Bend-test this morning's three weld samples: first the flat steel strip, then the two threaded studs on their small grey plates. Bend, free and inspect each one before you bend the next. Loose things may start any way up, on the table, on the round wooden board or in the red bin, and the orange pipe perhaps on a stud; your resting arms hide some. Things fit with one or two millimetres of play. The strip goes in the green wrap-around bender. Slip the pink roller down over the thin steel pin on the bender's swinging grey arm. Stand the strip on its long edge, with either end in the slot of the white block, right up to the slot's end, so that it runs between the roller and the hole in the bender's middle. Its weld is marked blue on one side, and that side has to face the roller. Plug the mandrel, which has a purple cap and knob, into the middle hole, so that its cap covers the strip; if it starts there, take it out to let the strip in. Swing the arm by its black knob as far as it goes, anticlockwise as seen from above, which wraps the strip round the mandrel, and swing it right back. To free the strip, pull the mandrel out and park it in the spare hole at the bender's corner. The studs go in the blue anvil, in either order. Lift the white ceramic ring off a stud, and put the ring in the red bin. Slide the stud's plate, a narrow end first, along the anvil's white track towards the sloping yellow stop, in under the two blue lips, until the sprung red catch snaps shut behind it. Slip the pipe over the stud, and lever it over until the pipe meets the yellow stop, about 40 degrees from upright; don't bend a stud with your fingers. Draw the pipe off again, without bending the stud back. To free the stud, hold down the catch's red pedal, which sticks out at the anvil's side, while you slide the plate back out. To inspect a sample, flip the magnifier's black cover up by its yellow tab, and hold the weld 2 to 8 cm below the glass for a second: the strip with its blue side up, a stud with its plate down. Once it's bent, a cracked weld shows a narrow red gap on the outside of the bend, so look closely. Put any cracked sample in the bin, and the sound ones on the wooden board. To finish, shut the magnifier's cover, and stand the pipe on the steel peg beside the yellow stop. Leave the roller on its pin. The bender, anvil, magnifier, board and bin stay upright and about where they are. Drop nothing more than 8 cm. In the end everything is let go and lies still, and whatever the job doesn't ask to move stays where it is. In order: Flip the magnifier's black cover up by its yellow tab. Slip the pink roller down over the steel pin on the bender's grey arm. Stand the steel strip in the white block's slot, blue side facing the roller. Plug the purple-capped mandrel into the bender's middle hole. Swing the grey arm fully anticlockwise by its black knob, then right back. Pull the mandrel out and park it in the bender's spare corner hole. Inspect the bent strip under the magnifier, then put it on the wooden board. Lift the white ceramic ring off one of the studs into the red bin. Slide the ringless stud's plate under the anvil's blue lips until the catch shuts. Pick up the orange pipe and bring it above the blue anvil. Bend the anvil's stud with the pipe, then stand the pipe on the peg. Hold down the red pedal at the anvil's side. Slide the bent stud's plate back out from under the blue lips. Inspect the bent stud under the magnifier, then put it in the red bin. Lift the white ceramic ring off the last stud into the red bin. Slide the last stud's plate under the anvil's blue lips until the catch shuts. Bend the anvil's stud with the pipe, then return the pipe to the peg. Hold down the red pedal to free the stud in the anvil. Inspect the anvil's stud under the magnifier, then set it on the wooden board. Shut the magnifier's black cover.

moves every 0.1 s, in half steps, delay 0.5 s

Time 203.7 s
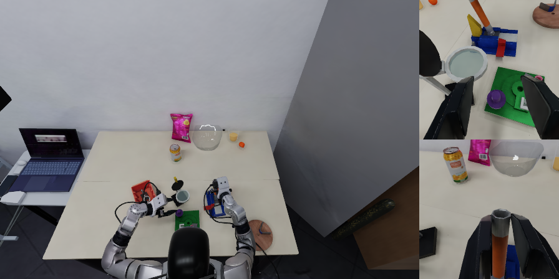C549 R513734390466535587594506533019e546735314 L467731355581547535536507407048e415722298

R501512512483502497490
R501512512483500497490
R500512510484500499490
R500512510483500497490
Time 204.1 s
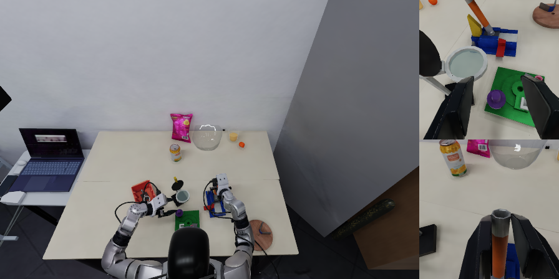C549 R513735392467544584594508533019e545732318 L467731355581547535536507407048e415722298

R500512510483500497490
R500512507485500496490
R500512507488500497490
R500512507488500497490
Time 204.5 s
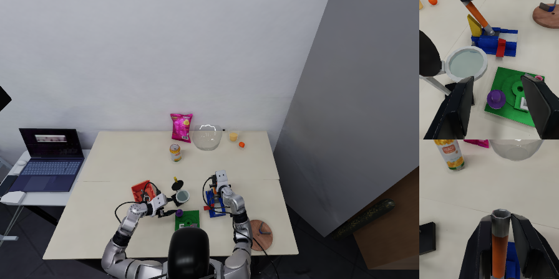C549 R513737394468551580594510532019e543728322 L467731355581547535536507407048e415722298

R500512507485500496490
R500514507485500496490
R500514507485500496490
R500514507485498496490
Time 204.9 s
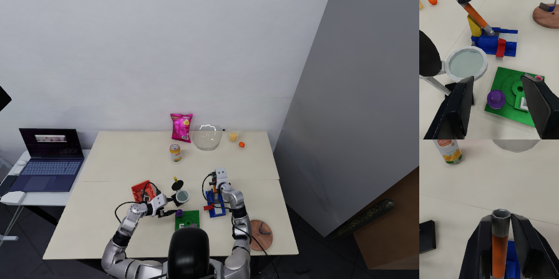C549 R513738396468557576594511531019e542724325 L467731355581547535536507407048e415722298

R500500500500500500490
R500500500500500500490
R500498497
hold
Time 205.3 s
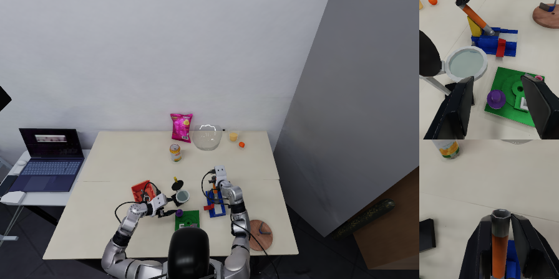C549 R512739397469563571595513530019e540721327 L467731355581547535536507407048e415722298

hold
hold
R502490499507502500490
R502482499516502501490
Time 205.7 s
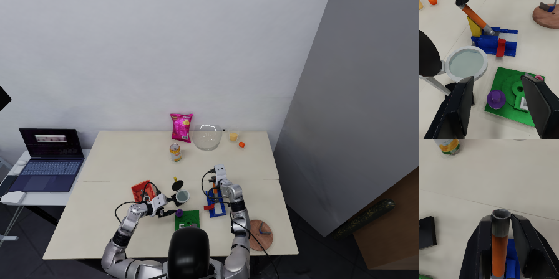C549 R512739397469565570594513531019e540719328 L467731355581547535536507407048e415722298

R500466510514502502490
R495452524508500501490
R494442536
R494438539
R477430539506500501490
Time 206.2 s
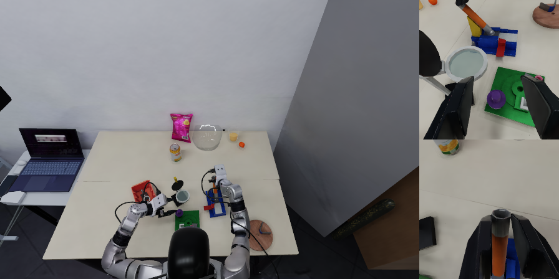C549 R512739397469563571594512530019e540719328 L467731355581547535536507407048e415722298

R461416541508502501490
R442424530517504503490
R433440517522506503490
R443448510524504505490
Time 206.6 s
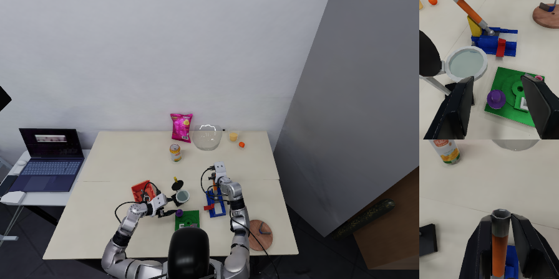C549 R512734401470562573595511530019e539716329 L467731355581547535536507407048e415722298

R458464493535506507490
R468492476542508507490
R475500459550506508490
R488488457558508507490
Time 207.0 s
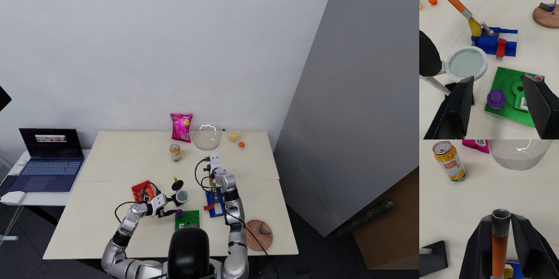C549 R503725406472558576596509528019e532709332 L467731355581547535536507407048e415722298

R501486457556508506490
R500480463551504505490
R502476472544502505490
R499472486530500503490
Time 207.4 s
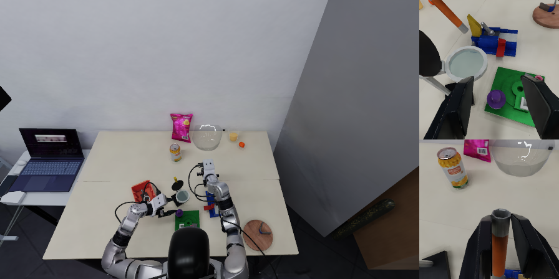C549 R499729403476548584597506524019e530720329 L467731355581547535536507407048e415722298

R501474487525498504490
R503480488522500503490
R507484485521500502490
R502480489521500502490
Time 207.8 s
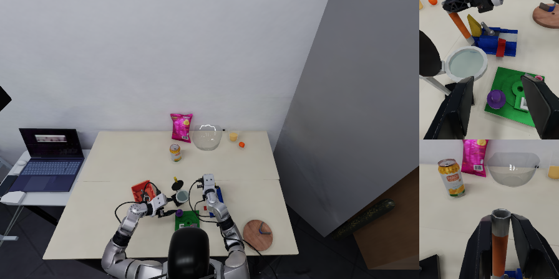C549 R502734395481523596598502519019e534737316 L467731355581547535536507407048e415722298

R503480490518498501490
R501482492517498503490
R503484490517498503490
R501484492517498503490
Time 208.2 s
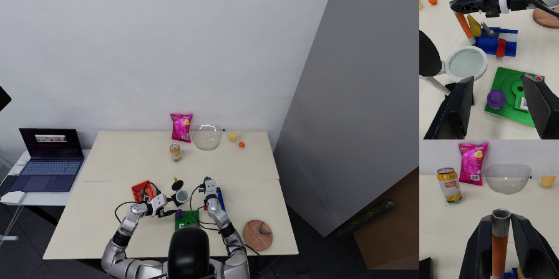C549 R504735393483514598599501517019e537741311 L467731355581547535536507407048e415722298

R498482494514498502490
R496482498508498501490
R494482499506498501490
R494484499
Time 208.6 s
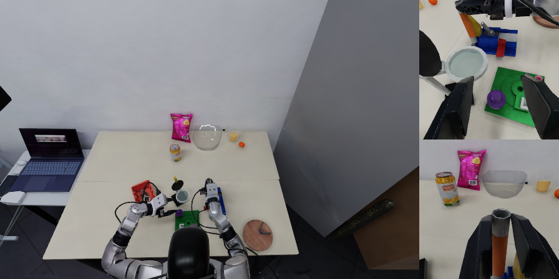C549 R505736392484508598599500516019e538743308 L467731355581547535536507407048e415722298

R493484500506498501490
R493482500506496501490
R496484501
R496488501
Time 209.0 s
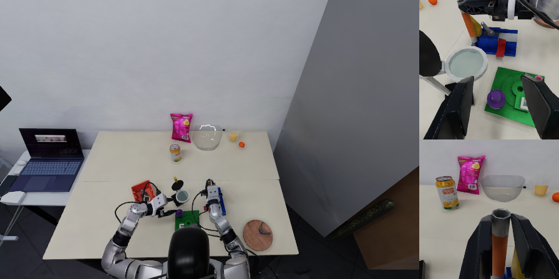C549 R506735391484504599599500516019e539743306 L467731355581547535536507407048e415722298

R497492500
R498496501
hold
hold
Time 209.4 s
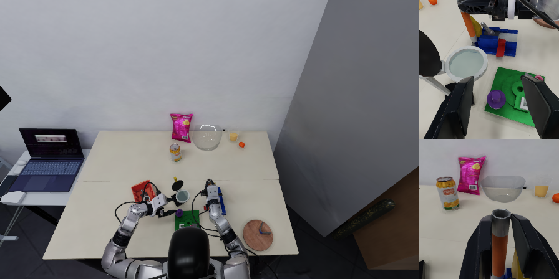C549 R506734391483503599599500517019e539743306 L467731355581547535536507407048e415722298

hold
hold
R500508500
R500512500
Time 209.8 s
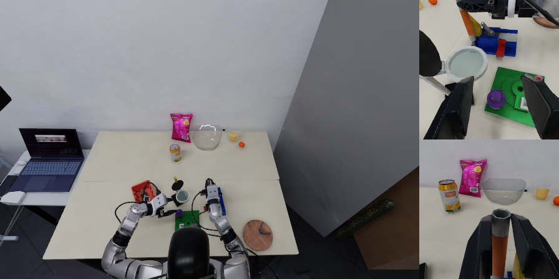C549 R505733391483501599599500517019e539743307 L467731355581547535536507407048e415722298

R499514498
R499516498
R500518497
R500518497
R499520498
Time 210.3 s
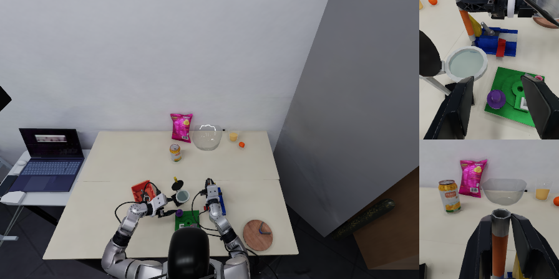C549 R505734391483501599599500517019e539743306 L467731355581547535536507407048e415722298

R497520500
R499524498
R500520497
R500520497
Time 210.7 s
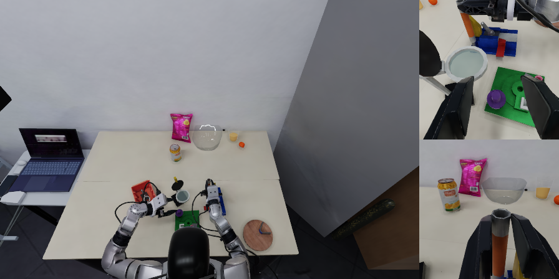C549 R506736391483501599599500517019e539744306 L467731355581547535536507407048e415722298

R499520498
R502520499
R502520499
R500520497
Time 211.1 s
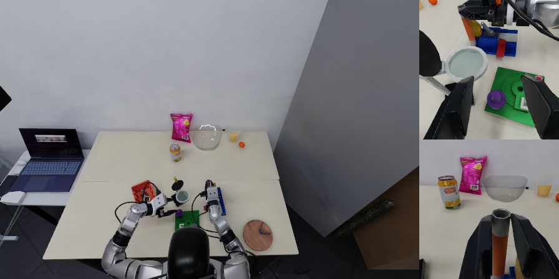C549 R505738391483501598598501517019e538744305 L467731355581547535536507407048e415722298

R500520497
R500514497
R500510497
R500506497
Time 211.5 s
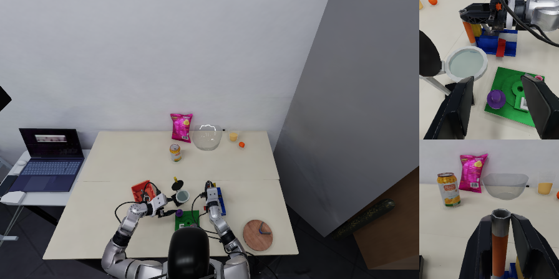C549 R505741391482501598598501518019e538744305 L467731355581547535536507407048e415722298

R500506497
R500506497
R500506497
R499506498
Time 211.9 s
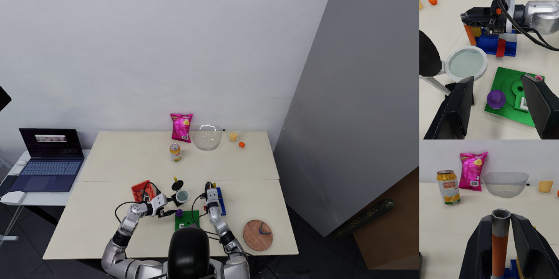C549 R505743391482501598598501518019e537745304 L467731355581547535536507407048e415722298

R499506498
R502506499
R502504499
R500504500
R500504500
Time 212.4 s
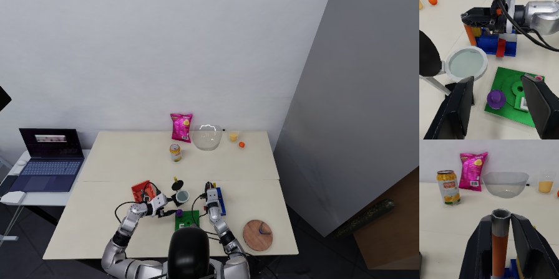C549 R505743391482501598598500518019e537745304 L467731355581547535536507407048e415722298

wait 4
L517494480498496484500
L536486461499494468500
R500502500498500501514 L551480448495490459500
R500502500498500501514 L555474450495488459500
R500502500501500502510 L563482454485486466460
R498486501505500504500 L568492458478486469460
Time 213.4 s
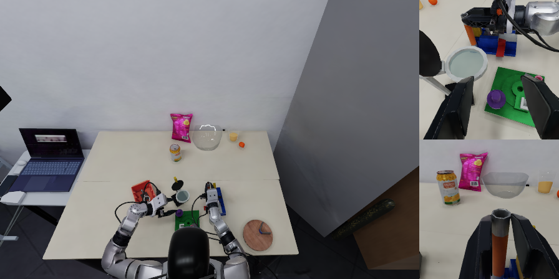C549 R505743391482500598598500518019e537745304 L467731354581546536537507407048e416724296

R502488476 L575508467467486482466
R506492451 L578522478461486491486
R513492443496490501500 L577542491459488508500
R519488451488482501500 L573560498457490516500
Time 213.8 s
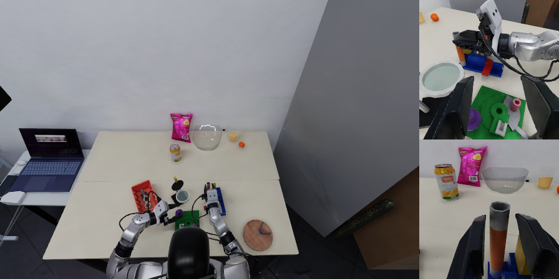C549 R506745390483503598599499517031e538745303 L477728346587525542545493411034e420732292

R532496459480474507500 L561568515463490527500e527484564
R542506459477468509500 L554574523466492532500e526476563
R533506474483476507500 L536556516478496524500
R531512478487478512500 L531558519483496525500
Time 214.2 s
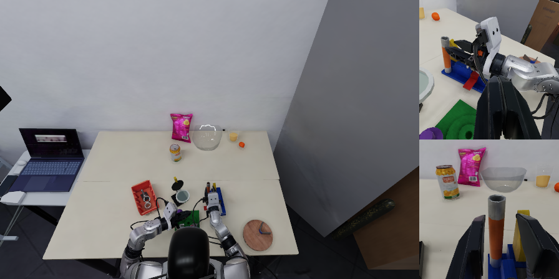C549 R507745384483504598598500517031e541746299 L489728345584525548554474420000e428738298

R535524477486474518500 L528560529488496531500
R539524482488480514500 L523550528492496526500
R529522492489484515500 L514556532496494528500
R519524496487484517500 L509554533500496530500
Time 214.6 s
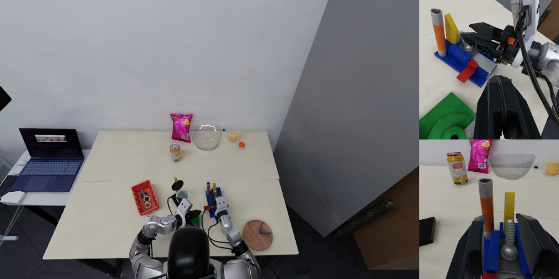C549 R514746377467515593594506532031e551744292 L498737350574546548564471429000e435736309

R520530497487486517500 L512548536502496530500
R517518500491492511500 L505536521503498520500
R514504502496498505500 L506530515502500516500
R510496503 L506524515505502514500
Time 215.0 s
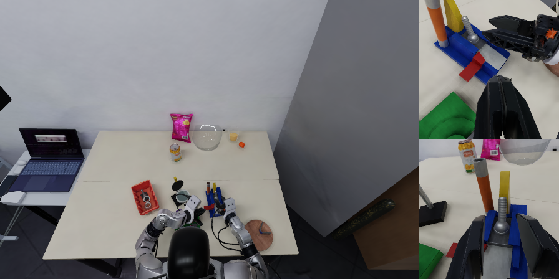C549 R518750373453519586588517544031e556741289 L501745355565559548570477433000e440734316

R508496504 L507522517505500514500
R508496504 L508518514507500512500
R508496504 L508514511505500511500
R507496502 L505512511504502509500
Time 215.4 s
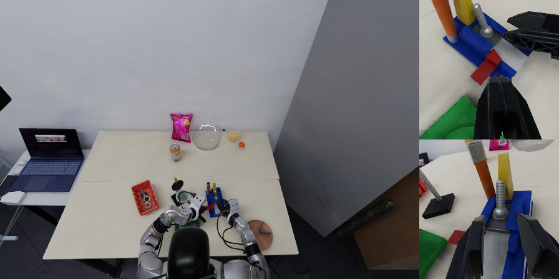C549 R519755372446521581583527549031e557740289 L502752360556567550574487434000e444733318

R504496502 L507512510503502508500
L507510510504502509500
L509508509505502506500
L508504504
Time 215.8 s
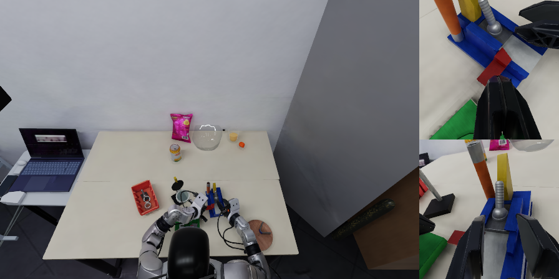C549 R520755373446521581583527548031e557740289 L503755363550569552576494435000e446732320

L507500500
L507496500
L506496498
L506496498
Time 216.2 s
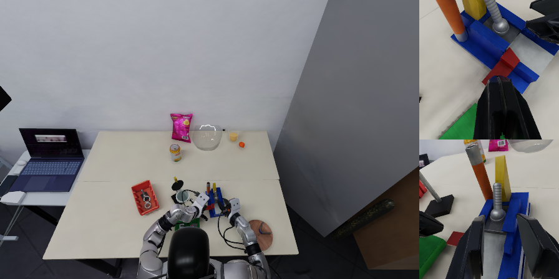C549 R521754373446521582584527548031e558740290 L503758365547571553576498435000e447732321

L506496498
L506496498
L504498499
hold
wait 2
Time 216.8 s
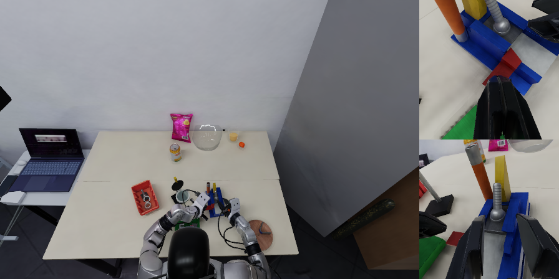C549 R521754373446521582584527548031e558740290 L503758366547571553576499435000e447732321

hold
R491504514 L498514501
R482506526502498499500 L496526501
R482512526 L492528503
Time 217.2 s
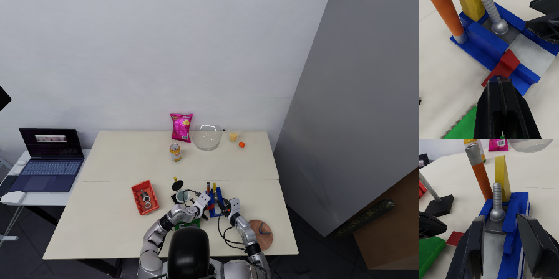C549 R521754373446521582584527548031e558740290 L503758365547571553575499434000e447732321

R484516522 L490530503
R484514519 L491528501
R486512518499498498500 L491526501
R490510510 L491520501
R490508510 L491520501
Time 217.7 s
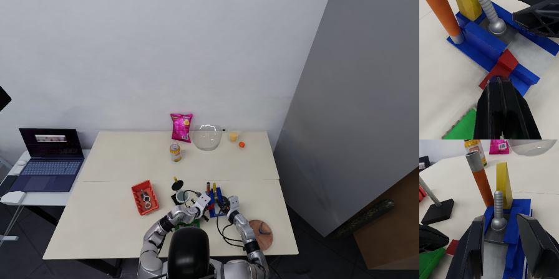C549 R519754376446520582583526549031e556740293 L504760365548570553575499433000e447732320

R488508511 L491520501
R487508512 L491522501
R488508511 L490522500
R490506507500498500469 L492518499
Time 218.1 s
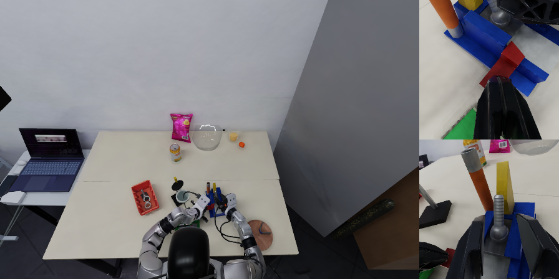C549 R517755380446521581583526549031e554741296 L503763366548570553575499433000e446733319

R492504503500498500469 L492512499
R494504499500498500483 L492510499
R496504501502500499490 L493510498
R496504501502500499490 L493510498
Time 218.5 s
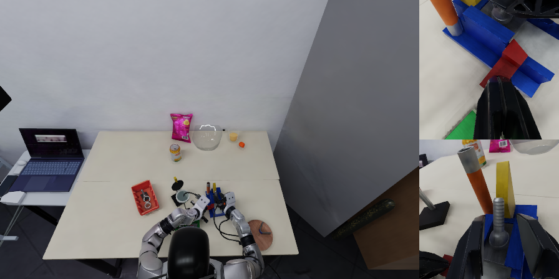C549 R515756382446521581583526549031e553741298 L503766366548569553575499434000e446734319

R498504501499500498490 L493510498
R497504500 L494506499
R497504500 L497504500
R498504501
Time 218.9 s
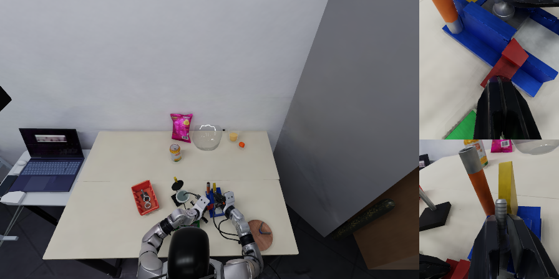C549 R515756382444520581582526550010e552741299 L503766366548570553575499434000e445734318

R498504501
R498504501
R497504500
R499504496
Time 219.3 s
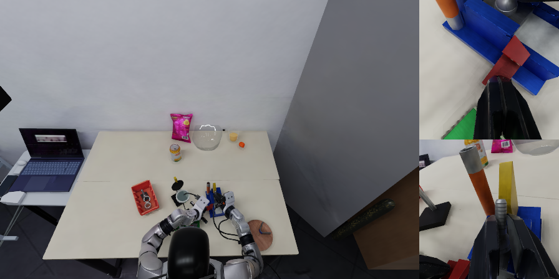C549 R514756382444520581582526550010e552741299 L502767366547570553575499434000e445734318

R500504490
R499504486
R501504482
R503504480
R504504482
R503504483
R503504483
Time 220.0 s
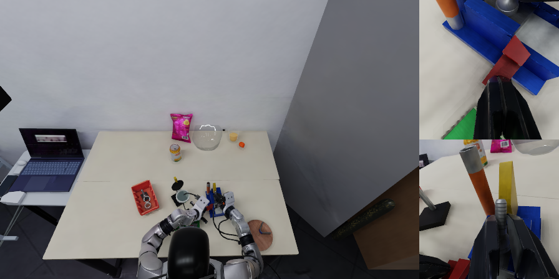C549 R515756381445520581583526550010e553741298 L502767366547570553575499434000e445734318

R503504483
R504504482
R503504480
R504504482
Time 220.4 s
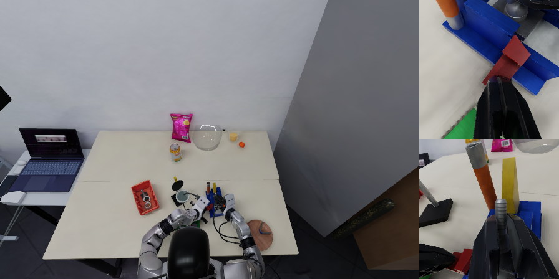C549 R515756379445520581583525550010e554741296 L502767366547570553575499434000e445734318

R503504483
R504504482
R503504483
R504504482
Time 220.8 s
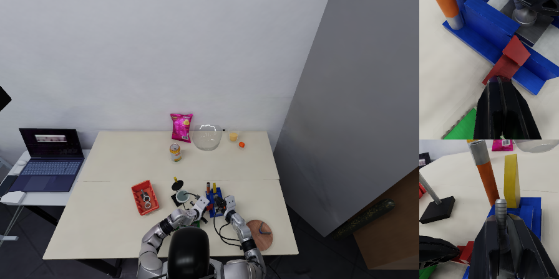C549 R516756376445521581583525550010e555741293 L502767366547570553575499434000e445734318

R503504480
R503502480
R503502483
R504504482
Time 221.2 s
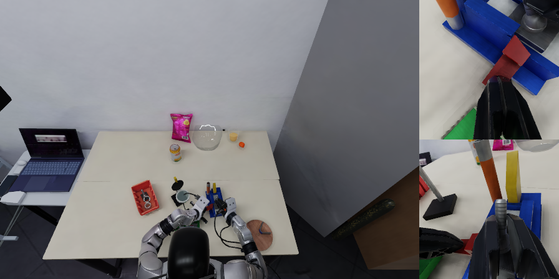C549 R516756373445521581583525550010e556741291 L502767366547570553575499434000e445734318

R503504483
R502502489
R501502492
R501504494
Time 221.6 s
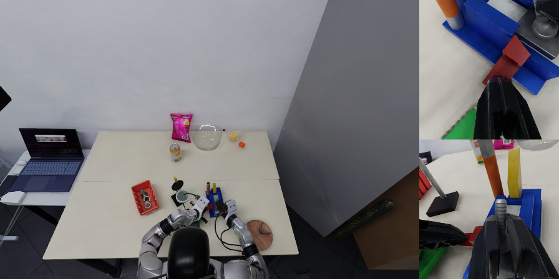C549 R516756371445521581583525550010e556741288 L502767366547570553575499434000e445734318

R502504496
R500504497
R500504497
R500504497
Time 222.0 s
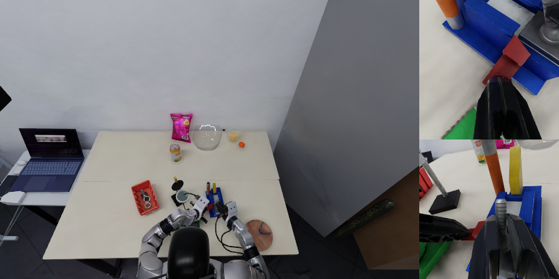C549 R517756369445521581583525550010e557741287 L502767366547570553575499434000e445734318

hold
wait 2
R502490496
R502478493
R499464498500494500490 L499482498
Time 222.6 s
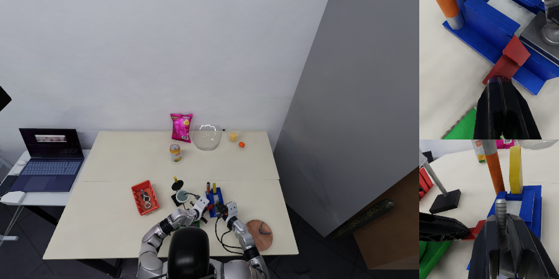C549 R517756369445521581583526550010e557741286 L502767366547570553575499434000e445734318

R494454509504486502490 L499464498
R483460515504474499490 L495444489
R475468516504464499490 L491434481
R467484512505462496490 L478438464500500493500
R458494506504462495490 L467442452502498489500
R468500504504476495490 L476458461502500489500
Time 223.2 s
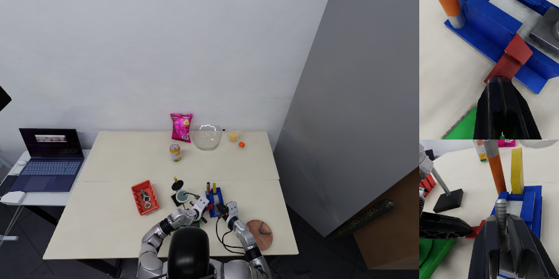C549 R517752368442522578581526552010e559739288 L501766366545571553576501435000e445734318

R468502501507480492490 L470464462503500488500
R461500501509478491490 L461472457504498485500
R452496503510474493490 L451474449504496485500
R441502501509474491490 L448468456507494485500
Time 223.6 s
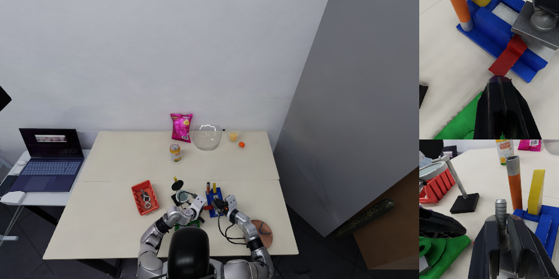C549 R511748370426521564567525570010e560736295 L496757361545571553577499436000e442734317

R431508501507474492490 L442466465508494484500e435488438
R428508500507474492490 L440470469508492487500e437482434
R426508504504476495490 L439468488511490492500
R423508507502480499490 L439468505514486495500
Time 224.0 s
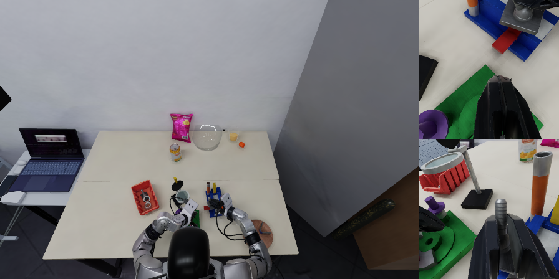C549 R505749369419522555559521578010e559736300 L489755354547569555578496438000e435735311

R425508510500484500490 L435472516513486498500
R450506507500490500490 L453478514512488499500
R461500511498494501490 L473480527510490503500
R461494514498494504490 L486484535508492504500
